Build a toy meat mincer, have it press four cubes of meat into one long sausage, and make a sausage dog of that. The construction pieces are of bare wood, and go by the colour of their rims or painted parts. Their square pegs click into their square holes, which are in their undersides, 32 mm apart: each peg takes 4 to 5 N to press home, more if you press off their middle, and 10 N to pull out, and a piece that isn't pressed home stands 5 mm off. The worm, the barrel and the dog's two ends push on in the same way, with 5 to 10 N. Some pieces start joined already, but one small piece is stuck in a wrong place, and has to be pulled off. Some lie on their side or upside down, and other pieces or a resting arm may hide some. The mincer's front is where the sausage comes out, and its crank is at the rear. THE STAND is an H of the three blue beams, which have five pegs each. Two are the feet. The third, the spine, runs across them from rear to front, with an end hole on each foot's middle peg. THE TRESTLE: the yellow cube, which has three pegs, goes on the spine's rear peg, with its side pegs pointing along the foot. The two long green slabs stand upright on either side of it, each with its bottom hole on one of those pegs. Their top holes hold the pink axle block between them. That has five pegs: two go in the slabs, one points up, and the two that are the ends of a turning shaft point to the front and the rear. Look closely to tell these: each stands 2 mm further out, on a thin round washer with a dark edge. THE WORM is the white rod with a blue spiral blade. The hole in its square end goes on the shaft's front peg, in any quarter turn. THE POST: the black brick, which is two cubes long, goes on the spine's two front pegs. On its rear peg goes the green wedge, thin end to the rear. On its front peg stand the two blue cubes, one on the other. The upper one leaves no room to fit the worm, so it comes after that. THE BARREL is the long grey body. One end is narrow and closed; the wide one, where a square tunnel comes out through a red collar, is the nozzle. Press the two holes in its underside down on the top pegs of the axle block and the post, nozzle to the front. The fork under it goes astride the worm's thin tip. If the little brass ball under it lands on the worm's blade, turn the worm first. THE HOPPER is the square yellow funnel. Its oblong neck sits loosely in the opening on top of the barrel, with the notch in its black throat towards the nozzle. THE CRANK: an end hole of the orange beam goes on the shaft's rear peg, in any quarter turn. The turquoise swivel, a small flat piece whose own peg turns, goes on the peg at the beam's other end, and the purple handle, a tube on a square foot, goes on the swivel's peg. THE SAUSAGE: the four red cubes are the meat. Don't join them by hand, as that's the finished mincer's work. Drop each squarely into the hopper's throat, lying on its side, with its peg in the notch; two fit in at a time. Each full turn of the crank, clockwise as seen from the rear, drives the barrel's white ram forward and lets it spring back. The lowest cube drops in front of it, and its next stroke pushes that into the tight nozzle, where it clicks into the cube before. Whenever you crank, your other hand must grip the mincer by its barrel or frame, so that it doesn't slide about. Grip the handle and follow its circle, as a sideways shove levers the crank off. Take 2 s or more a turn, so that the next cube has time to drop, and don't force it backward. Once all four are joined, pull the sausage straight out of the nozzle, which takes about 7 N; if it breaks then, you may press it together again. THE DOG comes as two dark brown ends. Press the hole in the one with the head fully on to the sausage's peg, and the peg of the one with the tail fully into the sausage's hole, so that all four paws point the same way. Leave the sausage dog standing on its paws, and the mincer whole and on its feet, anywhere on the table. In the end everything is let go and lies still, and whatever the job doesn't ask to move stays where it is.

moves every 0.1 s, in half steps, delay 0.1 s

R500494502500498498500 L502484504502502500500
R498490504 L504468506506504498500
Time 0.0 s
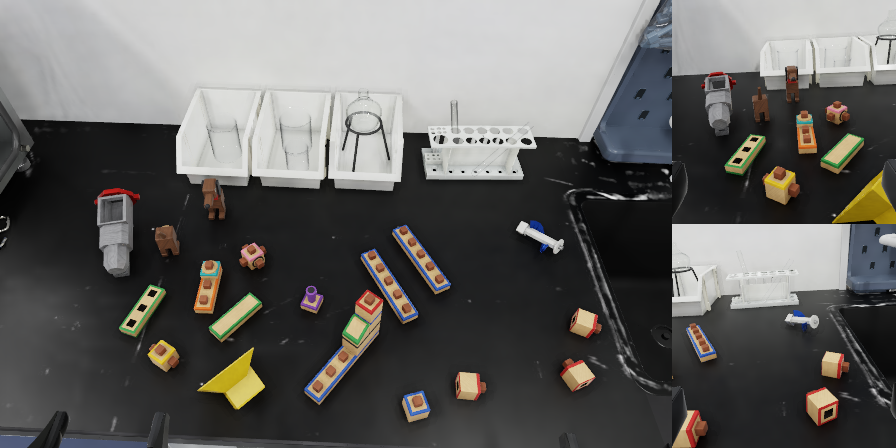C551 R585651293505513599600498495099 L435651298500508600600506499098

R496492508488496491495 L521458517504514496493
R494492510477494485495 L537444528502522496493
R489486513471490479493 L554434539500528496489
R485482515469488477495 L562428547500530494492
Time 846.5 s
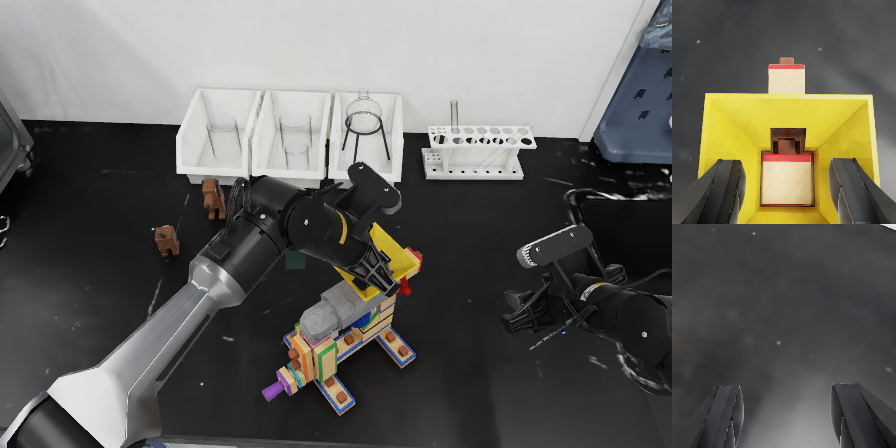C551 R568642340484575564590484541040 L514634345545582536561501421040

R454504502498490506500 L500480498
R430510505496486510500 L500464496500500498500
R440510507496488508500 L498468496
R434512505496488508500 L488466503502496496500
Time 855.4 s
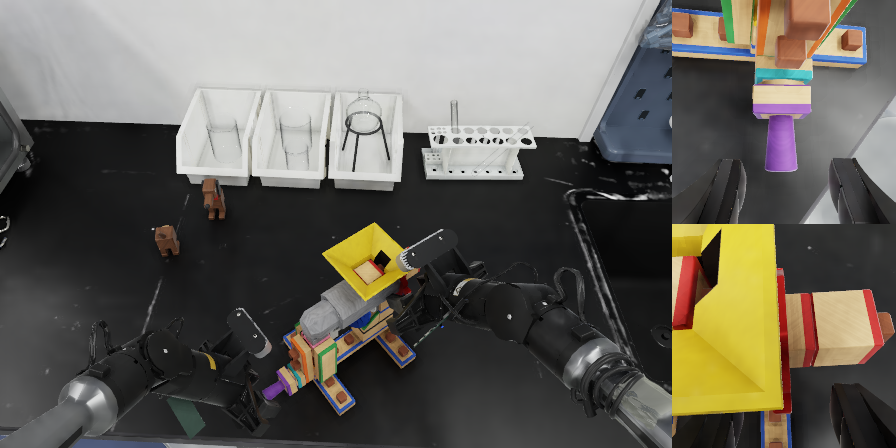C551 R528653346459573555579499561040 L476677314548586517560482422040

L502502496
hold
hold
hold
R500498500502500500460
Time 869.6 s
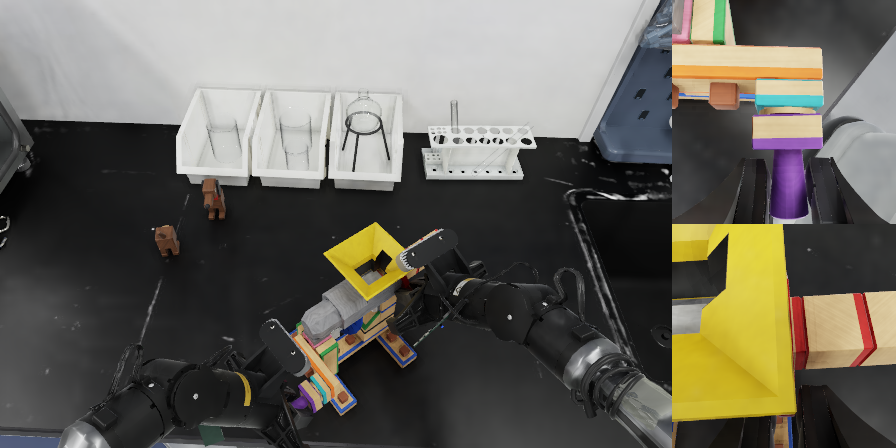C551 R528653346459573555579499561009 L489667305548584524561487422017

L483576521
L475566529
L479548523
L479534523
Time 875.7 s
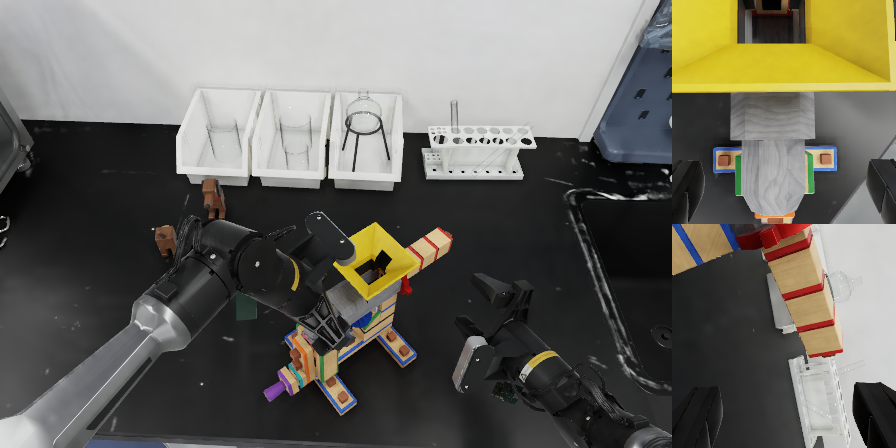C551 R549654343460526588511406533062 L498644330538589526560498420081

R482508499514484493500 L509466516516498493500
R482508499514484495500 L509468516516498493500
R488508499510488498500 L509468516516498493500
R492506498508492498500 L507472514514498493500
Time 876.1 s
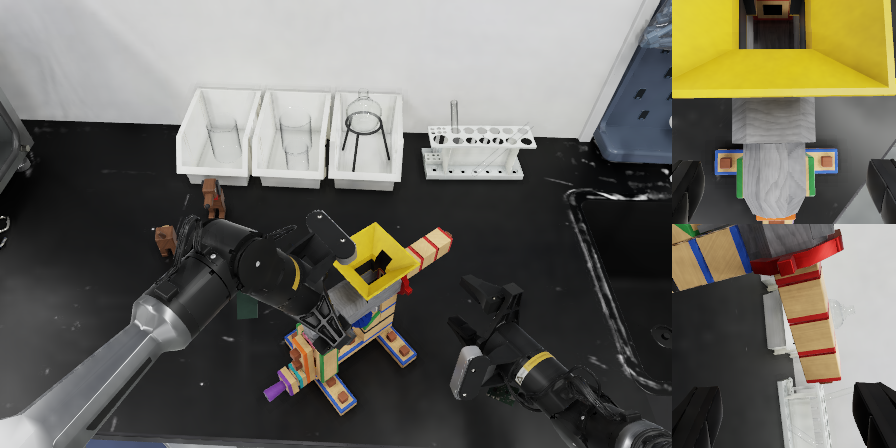C551 R546654342453521586505404527062 L499643330538588527560499420081

R494506498506494500500 L505472512512498493500
R496508500504496500500 L505474512512498493500
R498508500 L504474510512498495500
R500508500 L504474510512498495500
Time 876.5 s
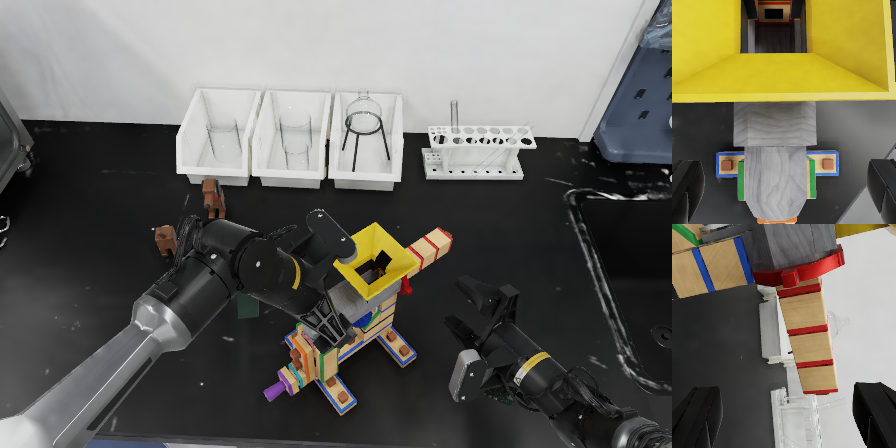C551 R545654342451520585503403525062 L499643331539588527560499420081

R500506500 L504474510512498493500
R500506500 L504474510512498493500
R502506500 L504474510512498493500
R500506500 L502474510510498496500
R500506500 L502474510510498496500
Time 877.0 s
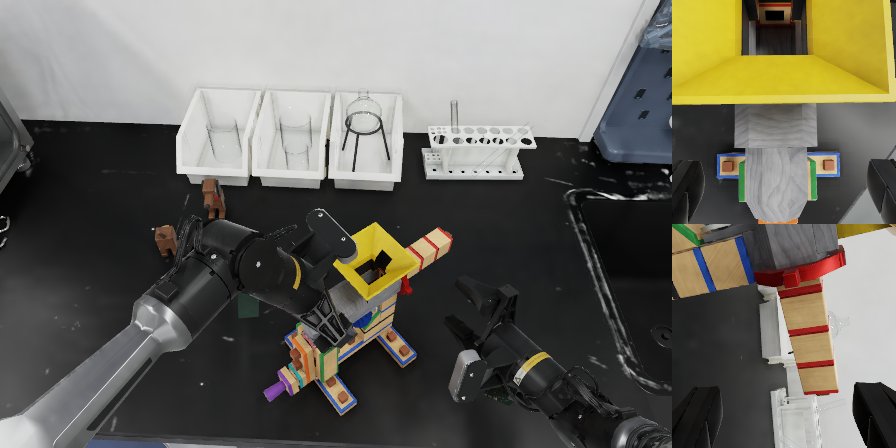C551 R545654342451520585503403525062 L499643331539588528560499420081

R502506500 L502474508510498496500
R500506500 L502476508510498496500
R500506500 L502478508510498496500
R502506500 L502478508510498496500
R502506500 L502478508510498496500
R500506500 L502478508510498496500
R500506500 L502478508510498496500
R500506500 L502478506508498496500
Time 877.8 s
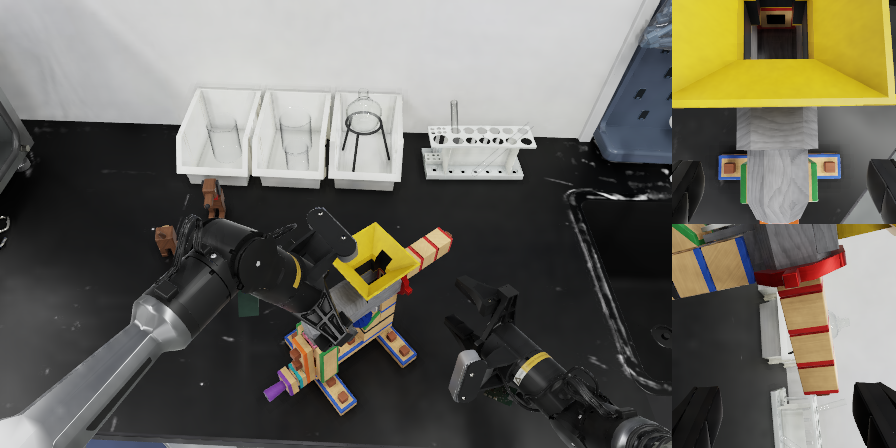C551 R545654342451520585503403524062 L499642332539587529560500420081

R500506500 L502482504508498496500
R502506500 L502486502
R502506500 L502488502
R502504500 L500492500
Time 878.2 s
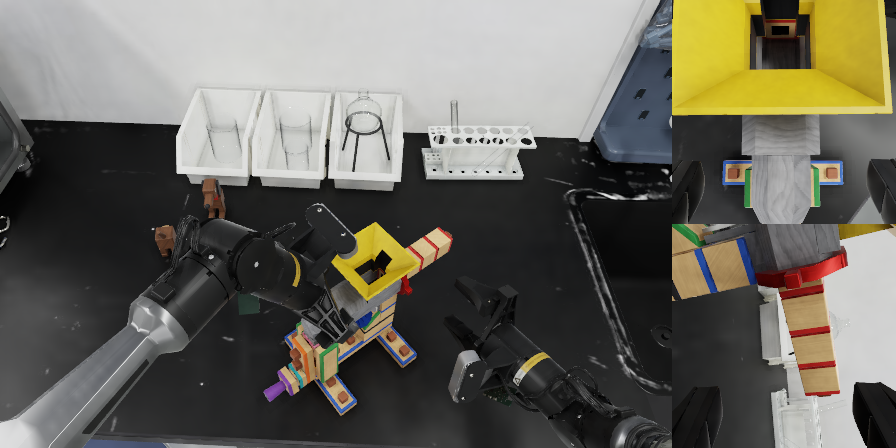C551 R545654342451519585504403524062 L499641332540586531560501420081

L500492500
L500492500
L500494500
L500494500
L500494500
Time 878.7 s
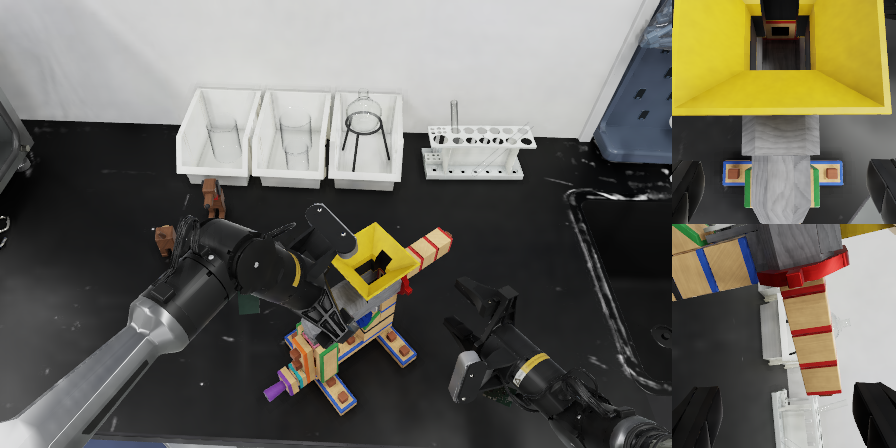C551 R545655342451519585504403524062 L499641332540586531560501420081

L500494500
L500494500
L500496500
hold
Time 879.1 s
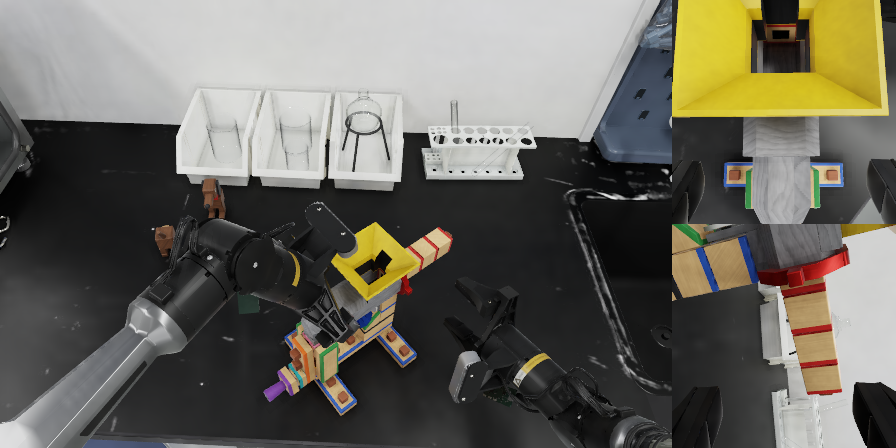C551 R545655342451519585504403524062 L500640332540586532561501420081

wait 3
R498498500502498498500 L498506498496500502500
R496496500502496498500 L498514496494500502500
R490494500508490496500 L498512496494500502500
R482490503514486495500 L498512496
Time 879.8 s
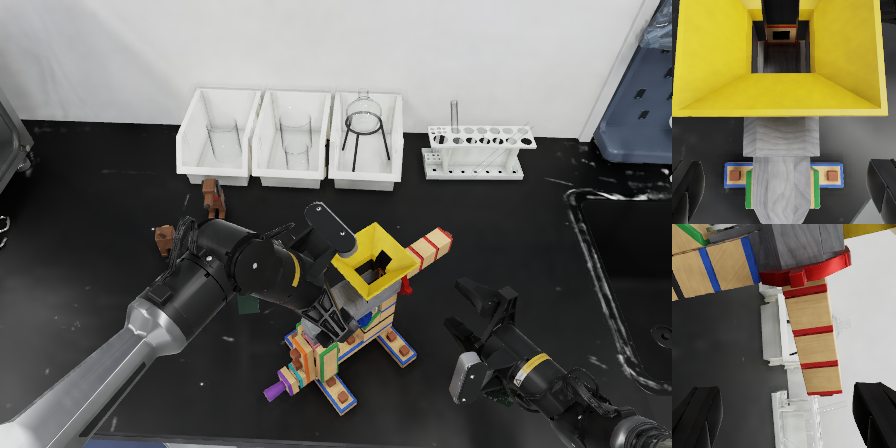C551 R545655342449519584502403524062 L499640332540586532561501421081

R474480509522480497500 L498510498
R469474514528478497500 L498510498
R467470516528478499500 L498510496
R469472516526480499500 L498510498
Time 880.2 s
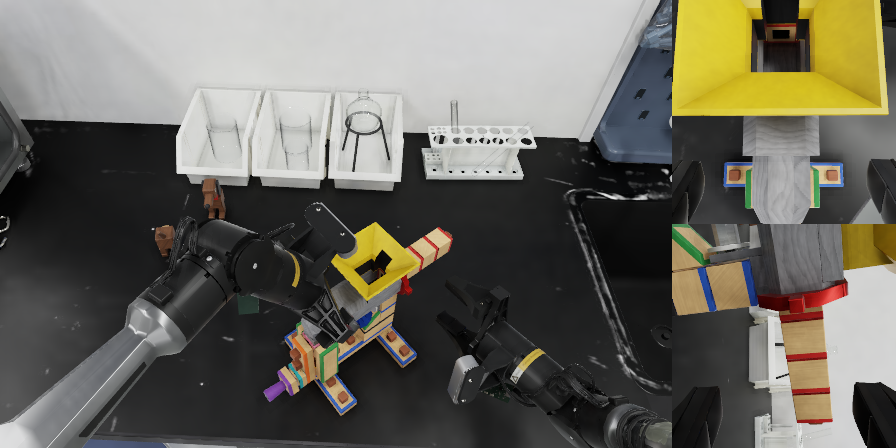C551 R540654343440511579498401512062 L499640332540586532561501421081

R475474515522484501500 L500510498
R481478515516490501500 L498510496
R485482515512494501500 L498510498
R485484515510496502500 L500510498
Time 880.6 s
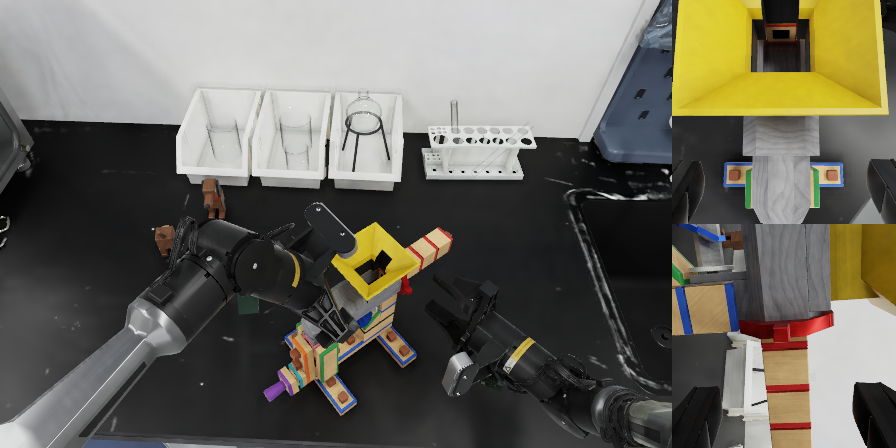C551 R537652346434504575498400504062 L499640332540586532561501421081

R483484515510496502500 L498510498
R486484509508496502500 L498510498
R488484509506498502500 L498510498
R488484509506498502500 L498510498
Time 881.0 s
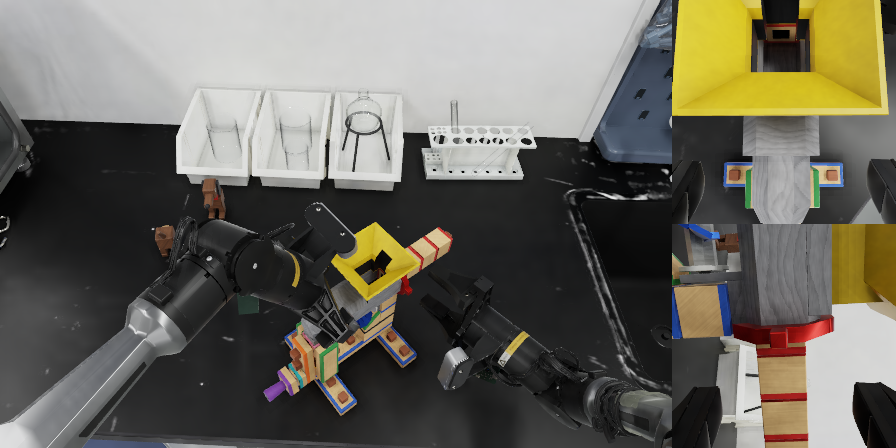C551 R535652347433502574498400501062 L499640332540586532561501421081

R488486507 L498510498
R492486504 L500508498
R494484502 L500508500
R494484502 L500504500
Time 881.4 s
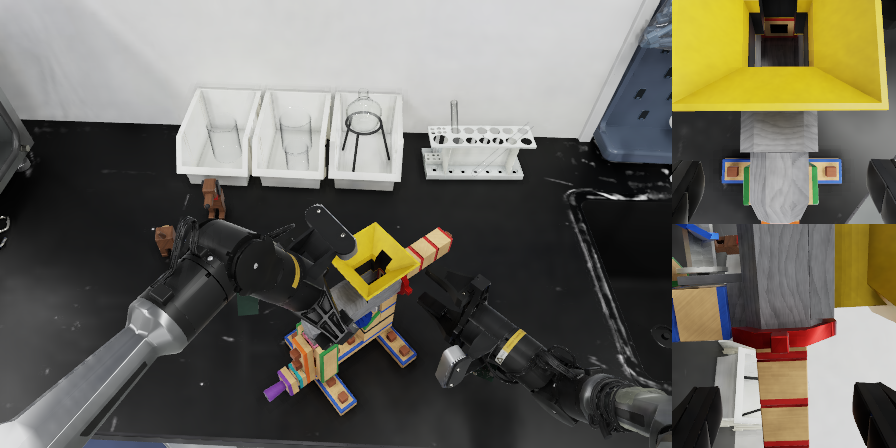C551 R534652348433502574498400501062 L499641331540587531561501420081

R494484502
R494484502
R496484502
R496484502
R498486502
R498488502
R498488502
R498488502
R498488502
R498488500
R498490500
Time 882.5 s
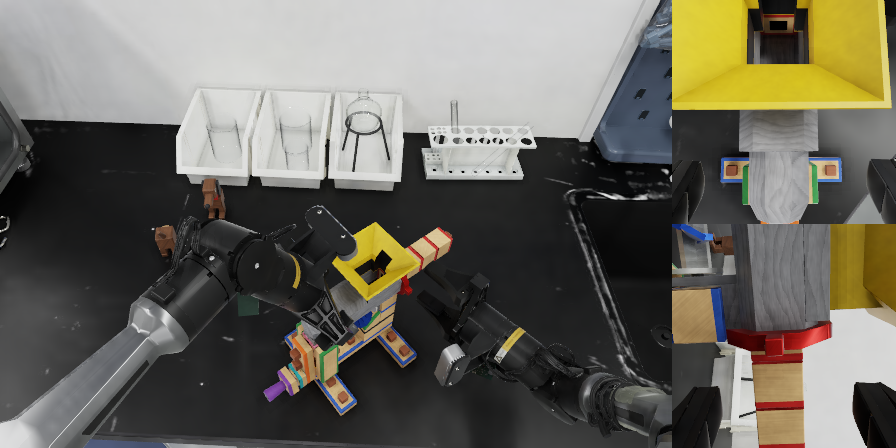C551 R534651348432501574498400500062 L499641331539587530560500420081

R498492500
R500492500
R500492500
R500492502
R500492502
R500492500
R500492500
R500492500
R502492500
R502492502
R502492502 L500502502
R502492500 L500504502
R502492500 L500508506
R502492500 L500514510
R502492500 L505522514
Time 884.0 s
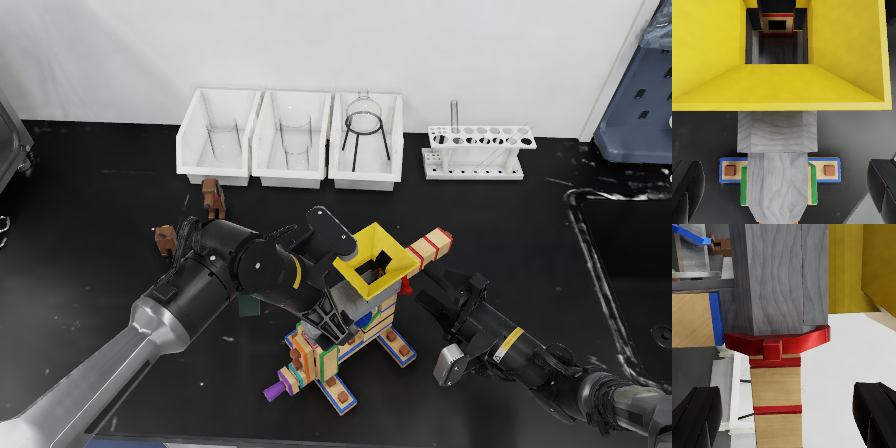C551 R533651348432501573498400500062 L500642332539587529560500420081

R502494502 L509528516
R502494500 L511534516
R502494500 L513538515502500498500
R502494500 L508528510
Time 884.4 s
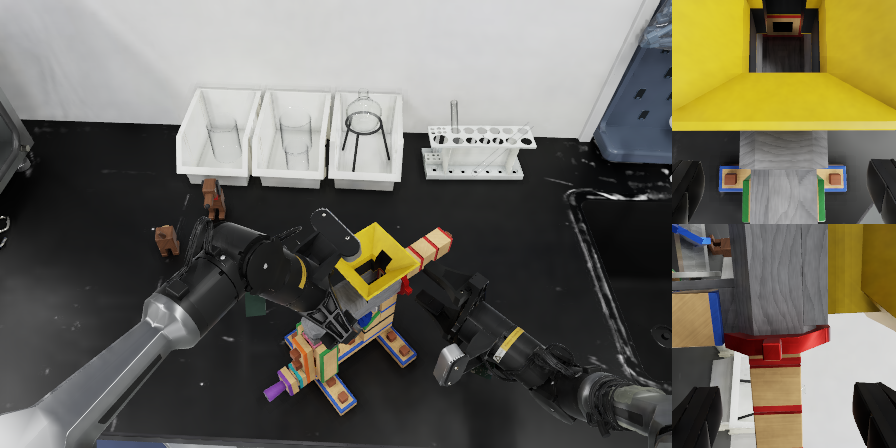C551 R533651348432501573498400500062 L501647334540587530561499421081

R502494500 L508524508
R502494500 L508520508
R500496500 L508520508
R500498500 L508518504
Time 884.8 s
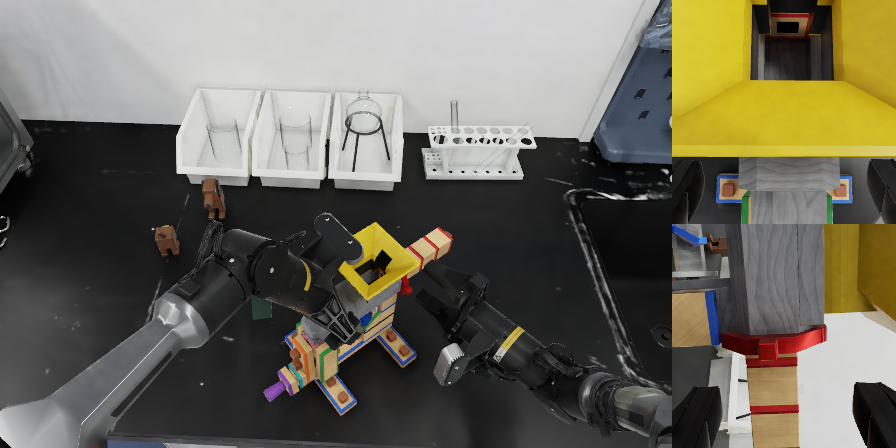C551 R534650348432500574499400499062 L502650336540587530561499421081

L508516502
L508516502
L510518504
L508514502
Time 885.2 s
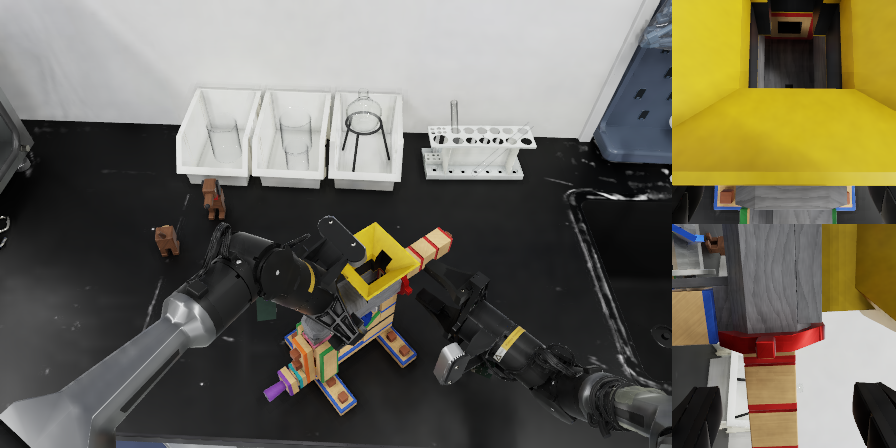C551 R534650348432500574499400499062 L503652337540587530561499421081

L506510500
L504508500
L504506498
L502506498
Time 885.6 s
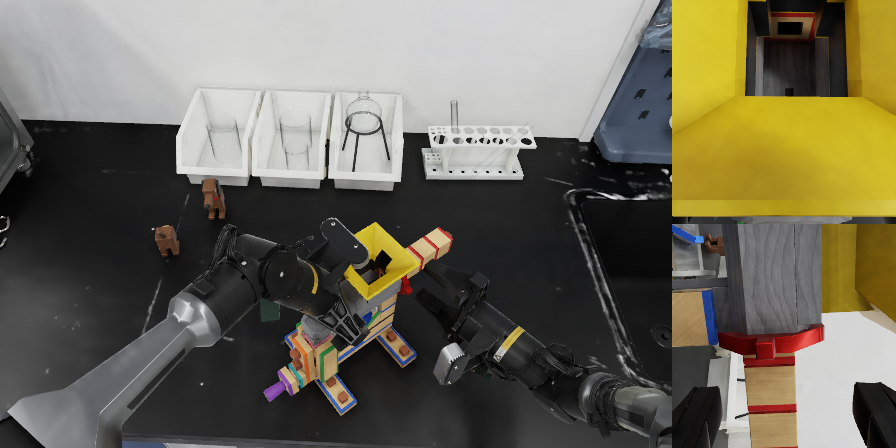C551 R534650348432500574499400499062 L504653337540587530561499421081

L502504498
L502502498
hold
hold
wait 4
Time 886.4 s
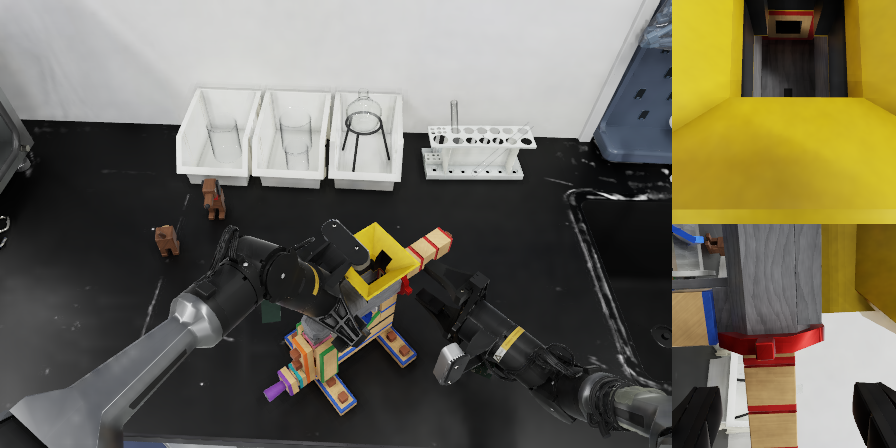C551 R533650348432500574499400499062 L504654337540587530561499421081

hold
hold
hold
L500498500502500500460
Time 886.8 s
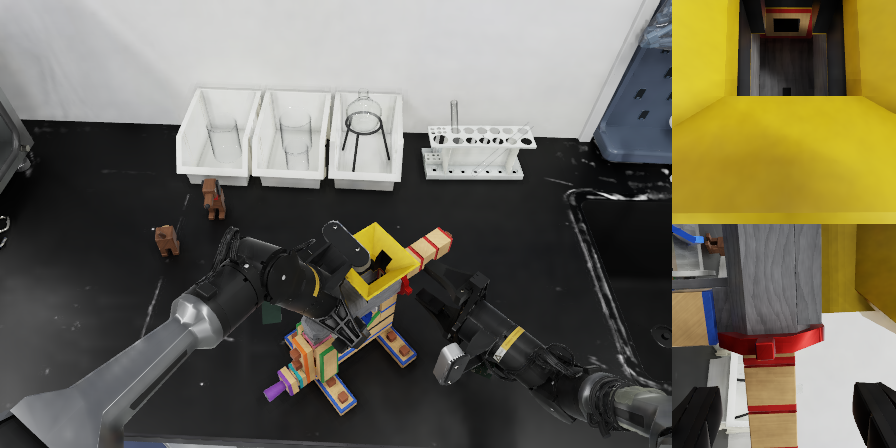C551 R533650348432500574499400499062 L504654337540587530561500421081

L500498500502500500460
L500496500500500500460
L500496498500500500460
L500496498500500500460
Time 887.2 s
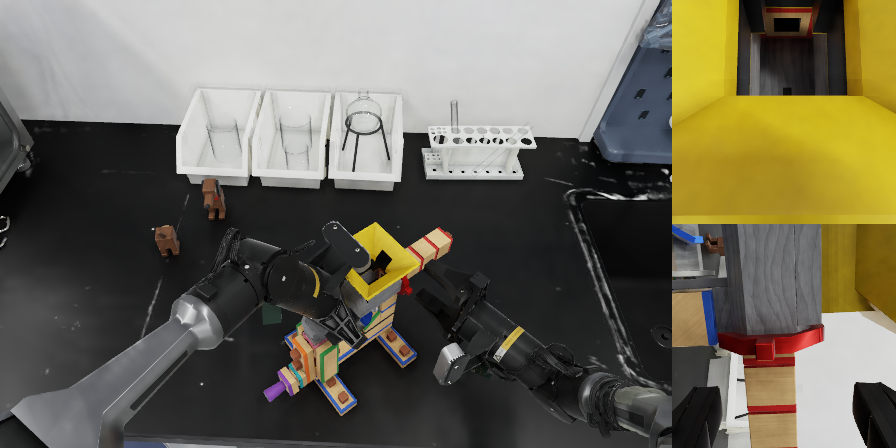C551 R533650348432500574499400499062 L504655337540586530561500421052

L500496498500500500460
L500496500
L500496498
L500496498
L500496500
L498496500
L500496498
hold
hold
L500496498
L500496500
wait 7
R498502502
R496504506
R491508512498500500500
R485510519
R479510525
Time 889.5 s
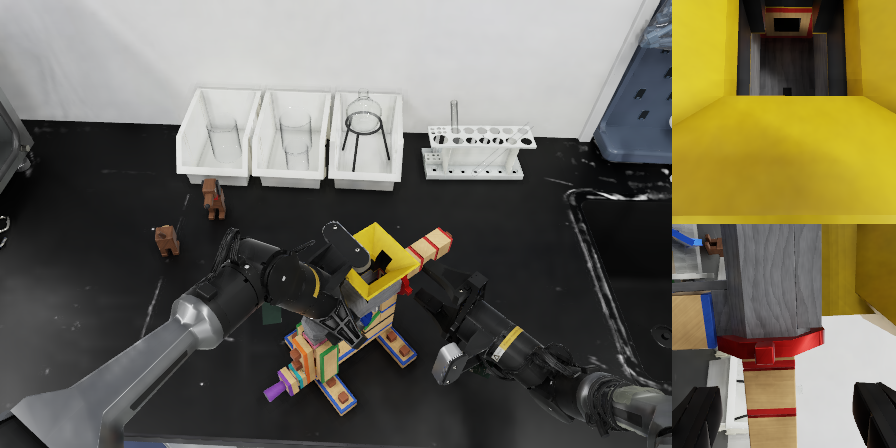C551 R532650349432500573499400499062 L504655337540587530561500421052

R479510529
R481510527
R485510525
R487510521
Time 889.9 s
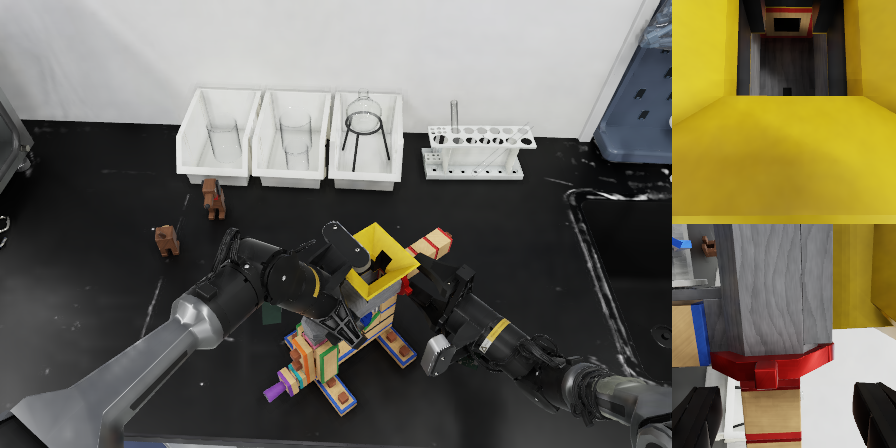C551 R529651352432500573499400499062 L504655337540587530561499421052

R489508521
R489506519
R491506516
R493506516
